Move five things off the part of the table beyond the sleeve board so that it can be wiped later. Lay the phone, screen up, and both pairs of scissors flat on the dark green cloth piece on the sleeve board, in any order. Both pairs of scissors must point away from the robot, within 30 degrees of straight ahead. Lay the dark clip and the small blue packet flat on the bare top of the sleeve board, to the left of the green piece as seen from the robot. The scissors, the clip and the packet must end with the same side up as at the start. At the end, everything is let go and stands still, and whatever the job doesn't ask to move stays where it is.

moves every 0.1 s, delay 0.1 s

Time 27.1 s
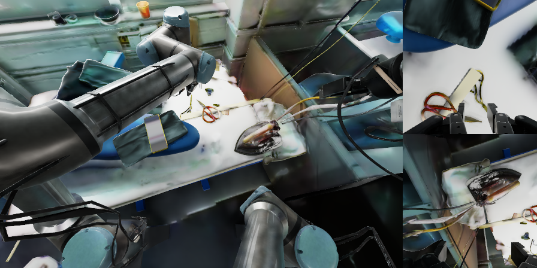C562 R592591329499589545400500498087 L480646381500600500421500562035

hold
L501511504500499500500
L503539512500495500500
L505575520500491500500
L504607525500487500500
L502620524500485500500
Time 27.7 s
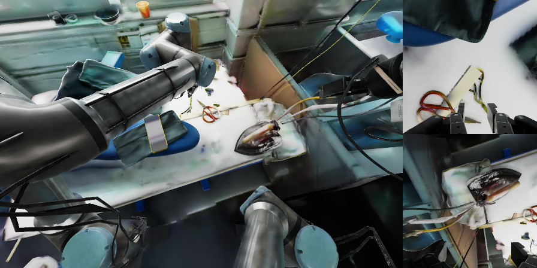C562 R592591329499589545400500498087 L481654384500600500419500559035

L500608519500487500500
L499578512500490500500
L499549506500494500500
L499527503500497500500
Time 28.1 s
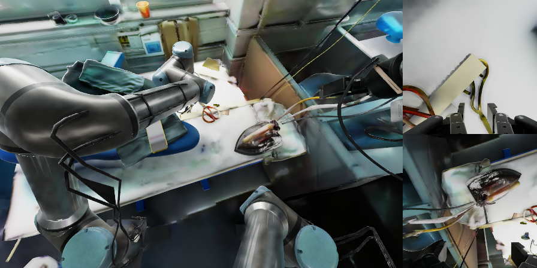C562 R592591329499589545400500498087 L481679389500600500413500550035

L499514501
L499507500
L499504500
L499502500
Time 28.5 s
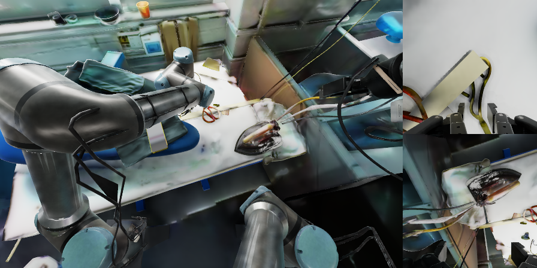C562 R592591329499589545400500498087 L481684389500600500412500548035

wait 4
L500500500
L500501500
L500502500
L500503500
L500504500
L500504500
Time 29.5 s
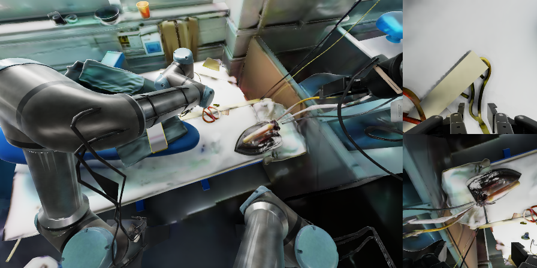C562 R592591329499589545400500498087 L481684389500600500412500548035

L500504499
L500504500
L500505500
L500505500
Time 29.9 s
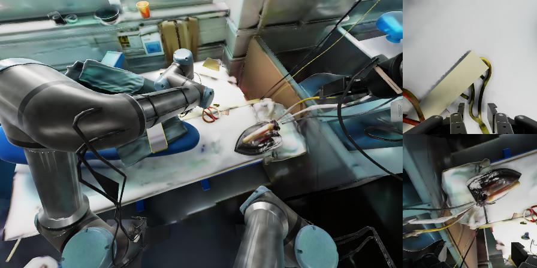C562 R592591329499589545400500498087 L481685389500600500412500548035

L500505500
L500505500
L500505500
L500505500
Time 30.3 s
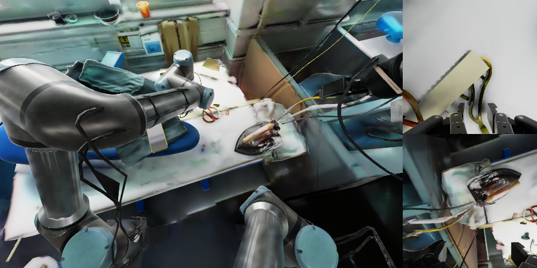C562 R592591329499589545400500498087 L481686389500600500412500548035

L500504500
L500504500
L500503500
L500503500
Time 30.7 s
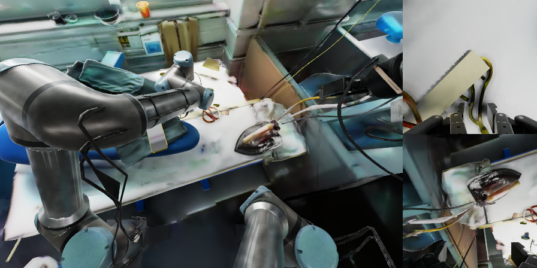C562 R592591329499589545400500498087 L481687389500600500412500548035

L500503500
L500503500
L500503500
L500503500
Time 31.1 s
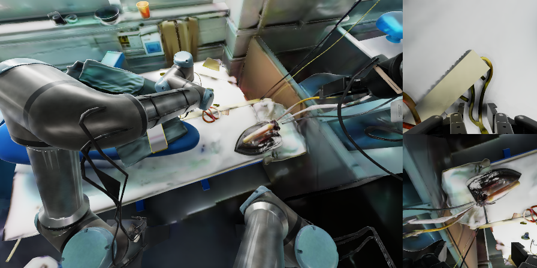C562 R592591329499589545400500498087 L481688389500600500412500548035

L500503500
L500503500
L500500500
hold
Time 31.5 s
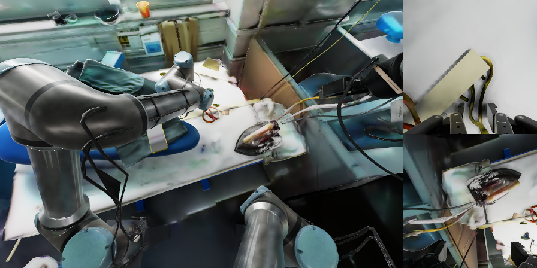C562 R592591329499589545400500498087 L481688389500600501412500548035

L500499499
L500498499
L500497499
L500496499
L500495499
L500494500
L501495500
L501495501
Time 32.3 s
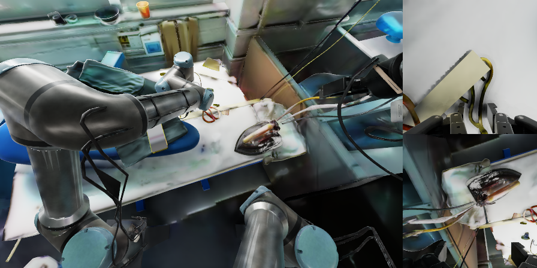C562 R592591329499589545400500498087 L481688389500600500412500548035

L501495501
L501496501
L501496501
L501497501
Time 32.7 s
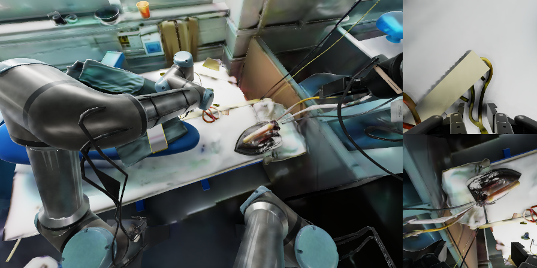C562 R592591329499589545400500498087 L481687389500600500412500548035

hold
hold
hold
hold
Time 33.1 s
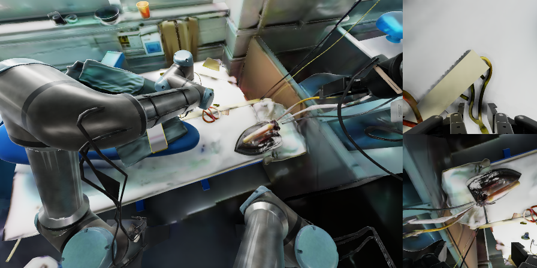C562 R592591329499589545400500498087 L481687389500600500412500548035

hold
L500502499
L500504499
L500505500
L500505500
L500505499
L500504499
L500503499
L500503499
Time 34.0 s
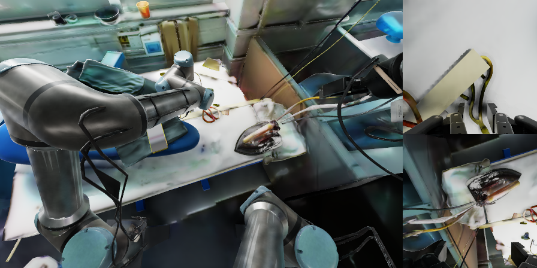C562 R592591329499589545400500498087 L481687389500600501412500548035

hold
hold
hold
hold
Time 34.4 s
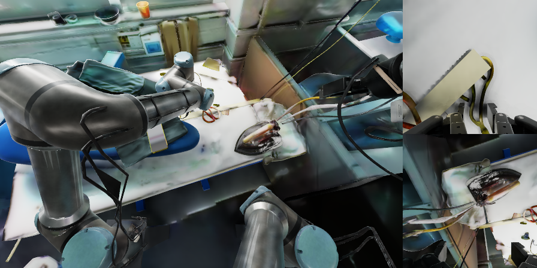C562 R592591329499589545400500498087 L481688389500600500412500548035

hold
L500499500500499500465
L500499500500499500465
L500499500500500500465
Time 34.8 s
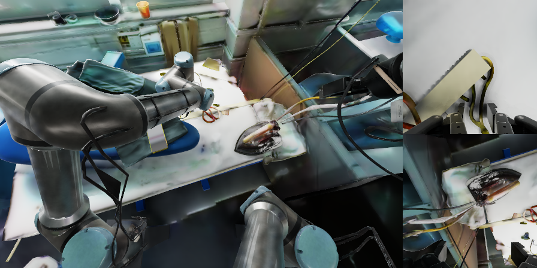C562 R592591329499589545400500498087 L481688389500600500412500548035

hold
L500499500500500500477
L500499500500500500477
L500499500500500500477
hold
L500495500
L500491500
L500478500
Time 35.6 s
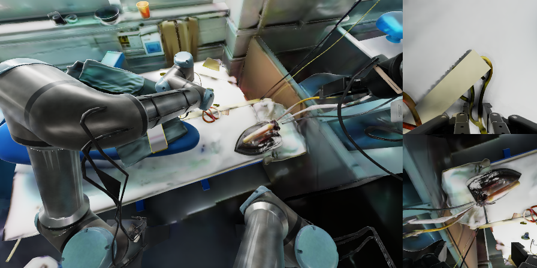C562 R592591329499589545400500498087 L481688389500600500412500548022

L500466501
L500456499
L500449498
L499446494
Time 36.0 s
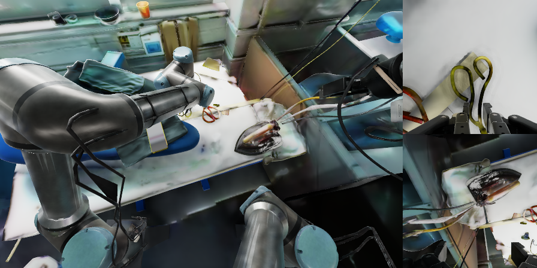C562 R592591329499589545400500498087 L481681389500600500412500548022

L499444492
L498443490
L498443488
L498442487
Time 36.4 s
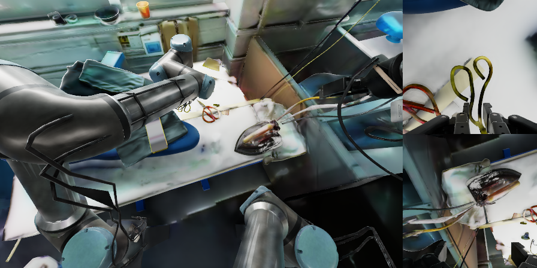C562 R592591329499589545400500498087 L481669387500600500412500548022

L498442487
L498448488
L498453490
L499463492
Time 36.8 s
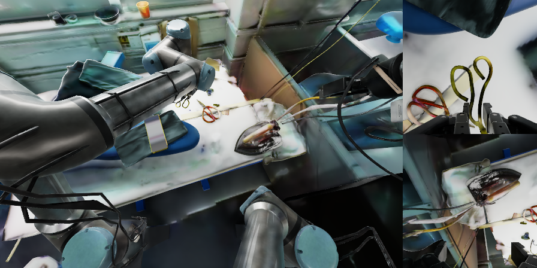C562 R592591329499589545400500498087 L480655384500600500412500548022

L499471494
L500480496
L500488498
L500493499
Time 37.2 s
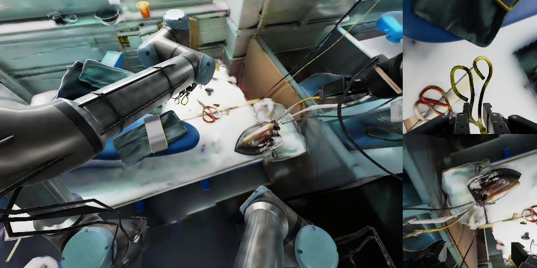C562 R592591329499589545400500498087 L480648382500600500412500548022

L500496500
L500497500
L500498501
L500498501
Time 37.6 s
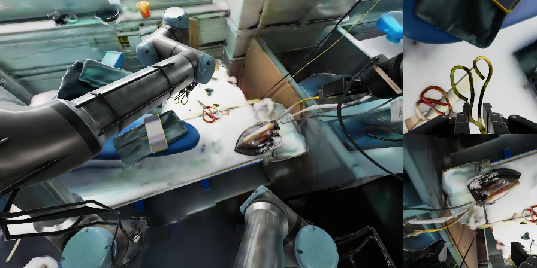C562 R592591329499589545400500498087 L480647382500600500412500548022

hold
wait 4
L500500495500499500490
L499500482500494500490
L497501464499488500490
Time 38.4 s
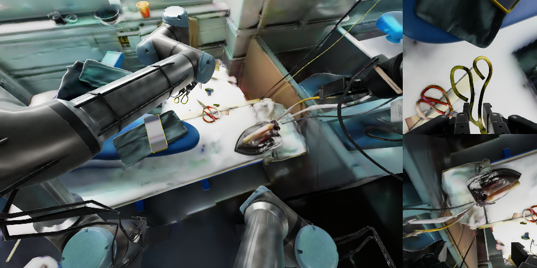C562 R592591329499589545400500498087 L480646382500600500412500548022

L495503443499481500490
L491506424500475500490
L486509411500471500490
L482513405500469500490
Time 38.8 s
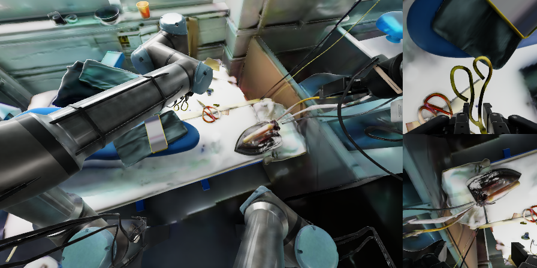C562 R592591329499589545400500498087 L479647370500600500406500535022

L478517408500469500490
L478518418500472500490
L481516437500479500490
L487512458500486500490
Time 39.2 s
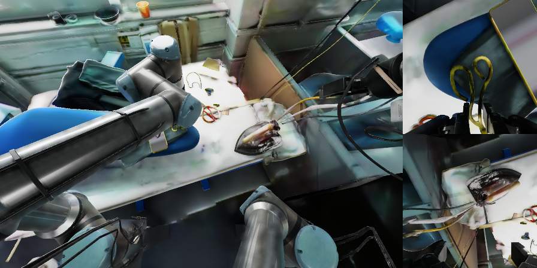C562 R592591329499589545400500498087 L475650348500600500401500511022

L492508475500492500490
L496505487500496500490
L498503493
L499502497
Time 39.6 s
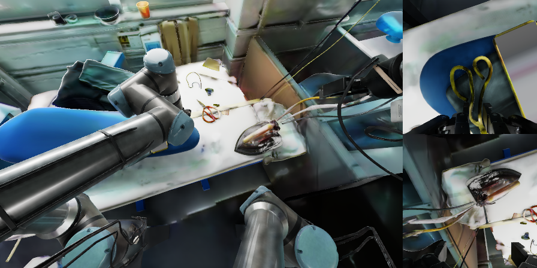C562 R592591329499589545400500498087 L472652341500600500400500502022

L500501498
hold
hold
hold
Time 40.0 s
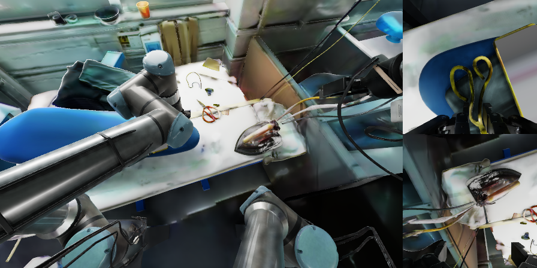C562 R592591329499589545400500498087 L472652340500600500400500501022

hold
L500501501
L500502501
L500503501
L500503501
L500504501
L499505500
L499505500
L499505500
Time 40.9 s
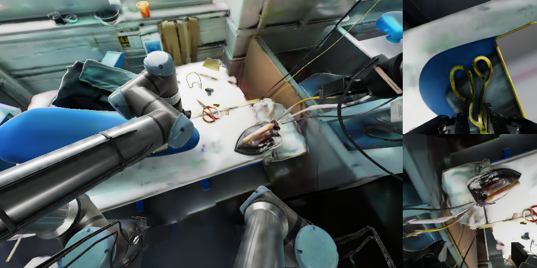C562 R592591329499589545400500498087 L472653340500600500400500501022

L499505500
L499505500
L499505500
L499505500
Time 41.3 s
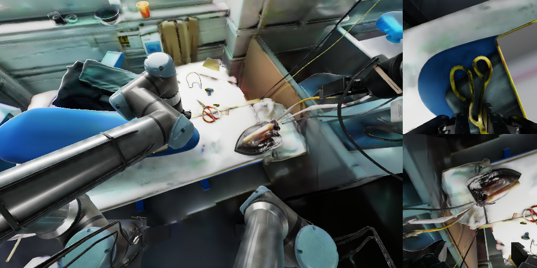C562 R592591329499589545400500498087 L472654340500600500400500501022

L499505500
L499505500
L499505500
L499505499
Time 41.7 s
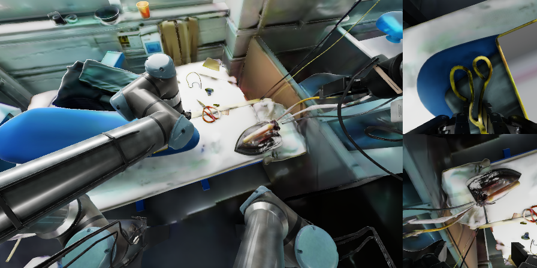C562 R592591329499589545400500498087 L472655340500600500400500501022

L500500500
L500500500
L500499500
hold
L500499500500500500516
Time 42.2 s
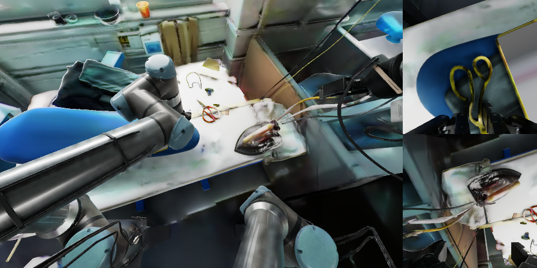C562 R592591329499589545400500498087 L472655340500600500400500501022

L500499500500500500516
L500498500500500500516
L500497500500500500516
L500493500500500500510
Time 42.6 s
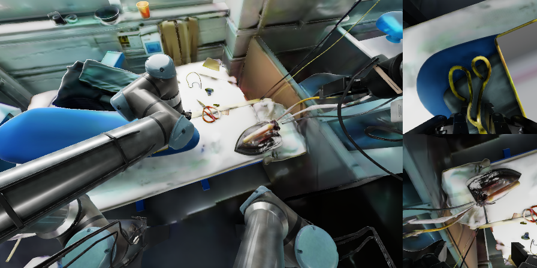C562 R592591329499589545400500498087 L472655340500600500400500501033

L500488500
L500475500
L500463500
L501460503
